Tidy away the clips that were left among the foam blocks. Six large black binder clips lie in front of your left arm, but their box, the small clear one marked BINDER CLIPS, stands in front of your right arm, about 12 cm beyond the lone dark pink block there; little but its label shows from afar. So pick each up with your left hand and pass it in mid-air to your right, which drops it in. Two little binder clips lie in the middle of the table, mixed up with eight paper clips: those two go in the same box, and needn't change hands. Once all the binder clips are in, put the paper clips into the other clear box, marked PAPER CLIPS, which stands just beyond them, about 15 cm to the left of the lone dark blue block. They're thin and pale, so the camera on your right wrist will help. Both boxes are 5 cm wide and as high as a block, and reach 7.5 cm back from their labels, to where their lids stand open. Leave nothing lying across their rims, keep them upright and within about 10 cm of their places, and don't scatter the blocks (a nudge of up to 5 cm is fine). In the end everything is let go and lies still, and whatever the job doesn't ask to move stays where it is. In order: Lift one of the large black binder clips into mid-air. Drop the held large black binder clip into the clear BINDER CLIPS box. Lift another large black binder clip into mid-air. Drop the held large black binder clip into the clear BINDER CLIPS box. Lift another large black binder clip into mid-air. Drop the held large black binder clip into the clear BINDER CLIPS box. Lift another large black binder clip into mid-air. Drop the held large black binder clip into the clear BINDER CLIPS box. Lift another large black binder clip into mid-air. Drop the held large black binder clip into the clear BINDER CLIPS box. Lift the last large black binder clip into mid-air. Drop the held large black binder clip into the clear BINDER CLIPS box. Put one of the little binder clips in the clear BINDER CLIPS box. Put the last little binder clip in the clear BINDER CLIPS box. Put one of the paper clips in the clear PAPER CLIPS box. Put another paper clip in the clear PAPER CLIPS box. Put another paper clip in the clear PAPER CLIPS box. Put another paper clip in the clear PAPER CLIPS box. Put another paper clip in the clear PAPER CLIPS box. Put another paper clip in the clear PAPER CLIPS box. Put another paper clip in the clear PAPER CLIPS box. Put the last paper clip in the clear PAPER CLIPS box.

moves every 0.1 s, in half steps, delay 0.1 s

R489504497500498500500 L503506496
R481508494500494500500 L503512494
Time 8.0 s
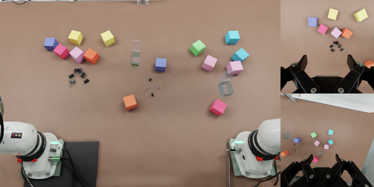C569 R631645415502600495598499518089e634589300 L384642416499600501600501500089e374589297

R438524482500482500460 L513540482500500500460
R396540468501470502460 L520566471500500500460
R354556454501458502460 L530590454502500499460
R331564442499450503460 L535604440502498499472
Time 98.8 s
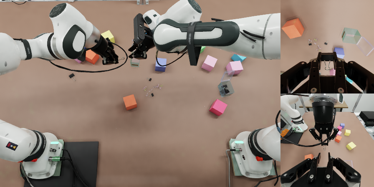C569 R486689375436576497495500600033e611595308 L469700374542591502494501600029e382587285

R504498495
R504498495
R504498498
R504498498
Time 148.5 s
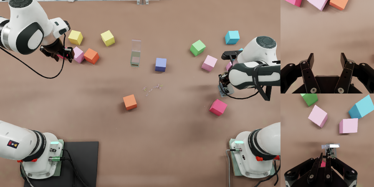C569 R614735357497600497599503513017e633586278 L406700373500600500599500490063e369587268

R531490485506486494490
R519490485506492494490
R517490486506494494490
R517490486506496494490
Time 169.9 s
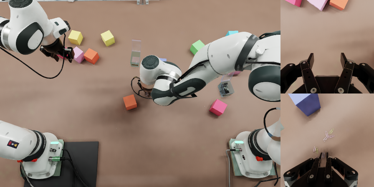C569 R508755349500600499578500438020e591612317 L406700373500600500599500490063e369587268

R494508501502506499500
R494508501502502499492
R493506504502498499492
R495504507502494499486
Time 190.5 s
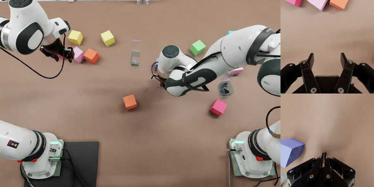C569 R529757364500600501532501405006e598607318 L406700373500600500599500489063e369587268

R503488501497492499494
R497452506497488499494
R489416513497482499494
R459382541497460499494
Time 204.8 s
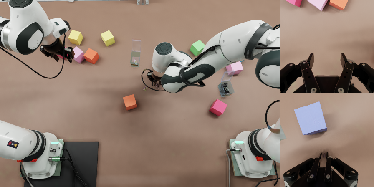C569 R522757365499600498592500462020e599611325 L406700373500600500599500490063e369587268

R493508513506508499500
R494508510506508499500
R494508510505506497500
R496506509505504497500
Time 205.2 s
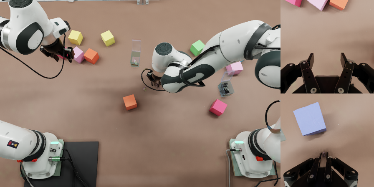C569 R522757365499600499591500459020e598611324 L406700373500600500599500490063e369587268

R498506508504500498492
R500506504502496499492
R502506504500494500486
R505506502500492500494
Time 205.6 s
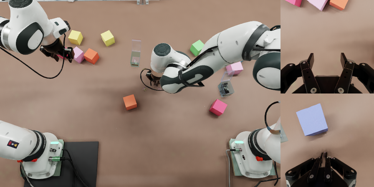C569 R521757366500600501591500459012e597611324 L406700373500600500599500490063e369587268

R504506500499492498488
R506506499499490498494
R506498499497492499494
R506490499497492499494
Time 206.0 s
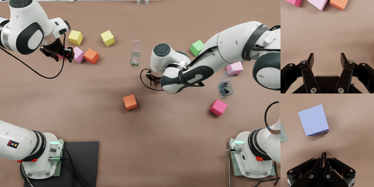C569 R520757367500600501592500460006e597612324 L406700373500600500599500490063e369587268

R502454504497492499494
R496418509497492499494
R470384537497486499494
R448358560496480500494
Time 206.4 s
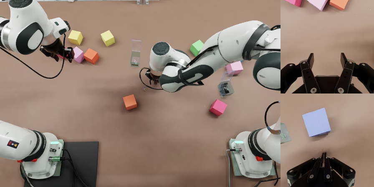C569 R519752370501600502592500462006e598611324 L406700373500600500599500490063e369587268

R422376583496476500494
R406406599495474503494
R392448607492472502494
R380486611489470504494
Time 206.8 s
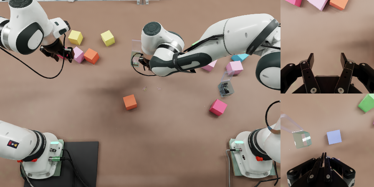C569 R508734385502600505596500472006e596615326 L406700373500600500599500490063e369587268

R379508605489470504494
R384516600490472503494
R412512573492480502494
R438502550495484503494
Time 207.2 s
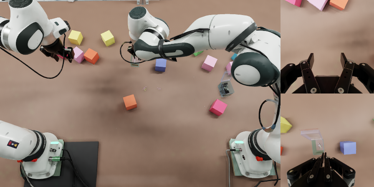C569 R494737399501600502598499482006e588630333 L406700373500600500599500490063e369587268

R464492526496488502494
R482482512498490501494
R491474505498492501494
R496474502498492501494
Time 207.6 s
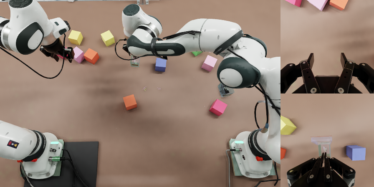C569 R489739403500600501599500484006e584639335 L406700373500600500599500490063e369587268

R500476500497492499494
R501478497497492499494
R498482496496492502494
R497488495
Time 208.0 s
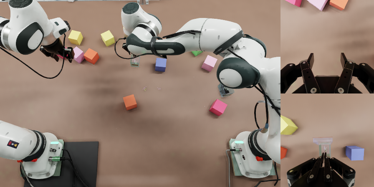C569 R489737404501600501599499486006e584639335 L406700373500600500599500490063e369587268

R499494494
R500496491
R500496491
R501496493
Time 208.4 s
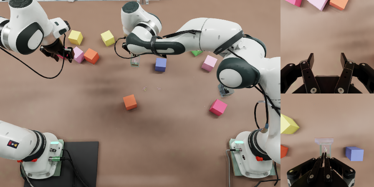C569 R489736404501600501599500488006e584639335 L406700373500600500599500490063e369587268

R502496495
R503496496
R504498498
R504498498
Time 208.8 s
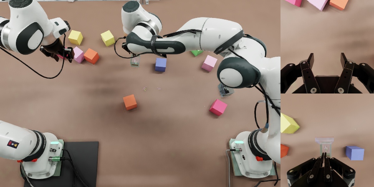C569 R489736403500600500599500488006e584639335 L406700373500600500599500490063e369587268

R503498496
R503500496
R503500496
R503500496
R503502496
R504502498
hold
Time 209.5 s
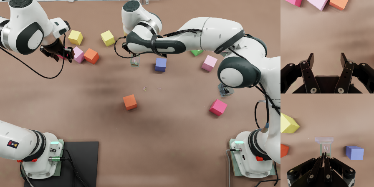C569 R489736403500600500599500488006e584639335 L406700373500600500599500490063e369587268

hold
hold
hold
hold
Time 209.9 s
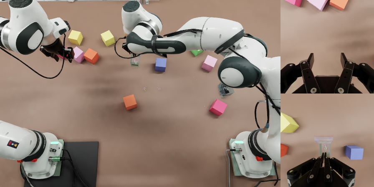C569 R489736403500600499599500488006e584638335 L406700373500600500599500490063e369587268

hold
R498506501
R498512501
R499532503
R499550503502502499494
R498560505
R495566507
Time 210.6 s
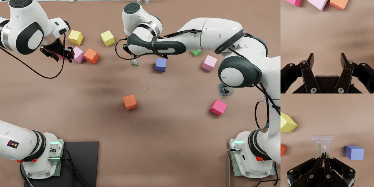C569 R490739402501600499599499488006e584639336 L406700373500600500599500490063e369587268

R491554509
R490540510503504501494
R491524512
R489514513504504500494
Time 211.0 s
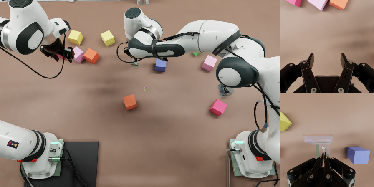C569 R491745401501600498599499488006e584641336 L406700373500600500599500490063e369587268

R489506513504504500494
R489500513504504500494
R489478513504502500514
R489454513504500500507
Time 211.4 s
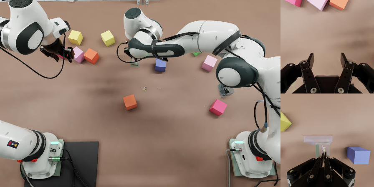C569 R491745401500600498599499488006e584640336 L406700373500600500599500490063e369587268

R496446505504494500507
R503446494503488501500
R534464458502460499505
R565484423499436498507
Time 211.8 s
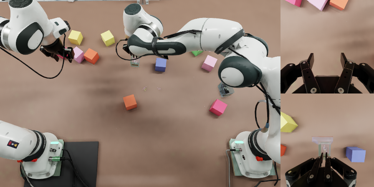C569 R490737401499600500600501494013e587635335 L406700373500600500599500490063e369587268

R596504395501414497507
R620516378504400498500
R633540368505392497500
R637560363506388499500
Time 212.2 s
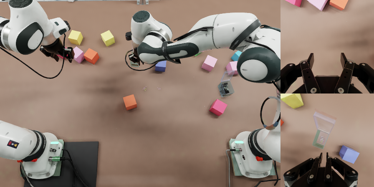C569 R503740386499600497592502540020e596622333 L406700373500600500599500490063e369587268

R632564366506388499500
R623558371505388502500
R598530396505406502500
R575504420505422502500
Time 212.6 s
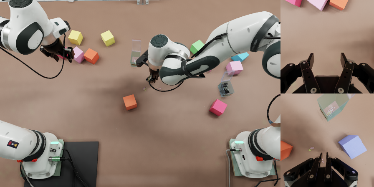C569 R522752364501600497556502583020e606611330 L406700373500600500599500490063e369587268

R540484460506450503500
R512476489508470502500
R493476508509484504500
R484480516507490505500
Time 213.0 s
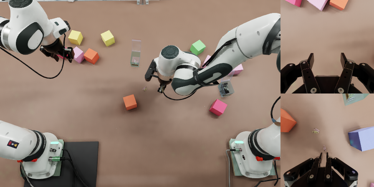C569 R530752357502600497540502592020e610607327 L406700373500600500599500490063e369587268

R479484516507494505500
R477486517506494503500
R481488515504496503500
R484490513
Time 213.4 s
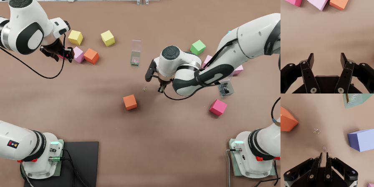C569 R529751358500600499537501593020e610606326 L406700373500600500599500490063e369587268

R488492511
R493498508
R497502504
hold
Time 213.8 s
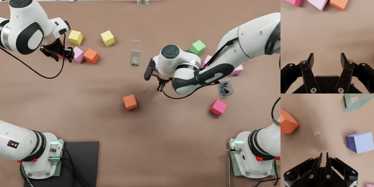C569 R527749359499600500537500593020e610606326 L406700373500600500599500490063e369587268

R500504500
R500504500
R499504498
R499504498
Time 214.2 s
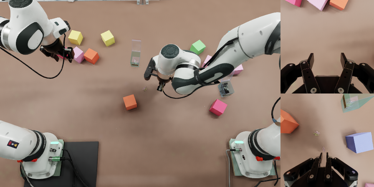C569 R528749360500600500537500593020e610606326 L406700373500600500599500490063e369587268

R496504497
R496504497
R496504497
R496504497
R493512499500494500500
R488518500500486500500
R482532501500474500500
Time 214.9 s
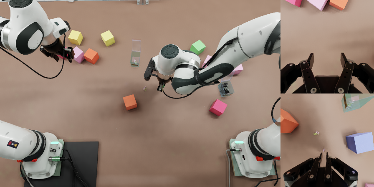C569 R528750359500600500534500594020e610607327 L406700373500600500599500490063e369587268

R475542500500464500500
R478538501498470501500
R483532502498482501500
R491524505500492500500
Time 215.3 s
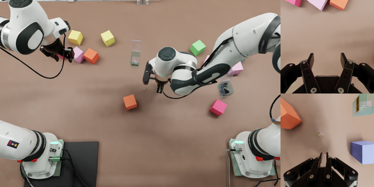C569 R525755359500600499520501598020e609610331 L406700373500600500599500490063e369587268

R497518506
R499512507504502500500
R501510506504506500500
R500508504504508500500
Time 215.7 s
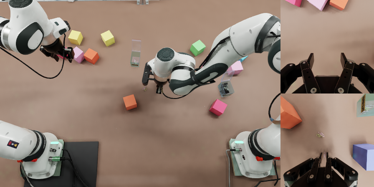C569 R524757359500600498519502598020e608612332 L406700373500600500599500490063e369587268

R500508504503508501500
R502506504503508501500
R502506504503508501500
R502506504503508501500
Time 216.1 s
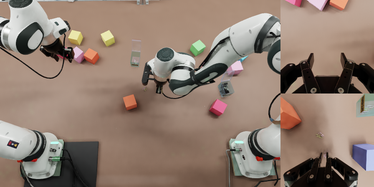C569 R524757359500600499520501598020e608612332 L406700373500600500599500490063e369587268

R502506504503506501500
R502506504503502501492
R504506503503500501492
R504506503503498501486
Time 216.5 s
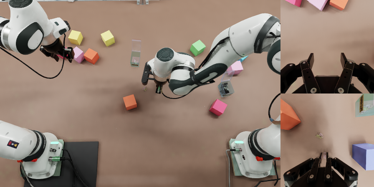C569 R524757360500600499521501598012e608612332 L406700373500600500599500490063e369587268

R503506496502496499493
R502506495500494500489
R502506492500492500494
R502498492500492500494
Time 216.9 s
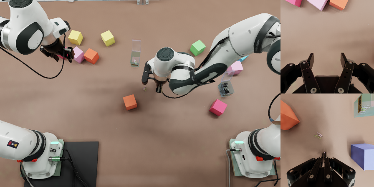C569 R524757360500600500520500598006e607612332 L406700373500600500599500490063e369587268

R503490494500494500494
R497454499500502500494
R492418507500508500494
R468384538500540500494
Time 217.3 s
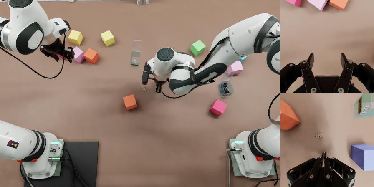C569 R523755361499600499521501598006e608612331 L406700373500600500599500490063e369587268

R452360567501568497494
R433380594501596497494
R416410605501612497494
R404452607497620499494
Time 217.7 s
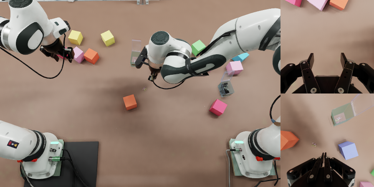C569 R516739372500600501552499585006e607610329 L406700373500600500599500490063e369587268

R396486609496624500494
R388510611493626504494
R382520614493626504494
R395520603493610504494
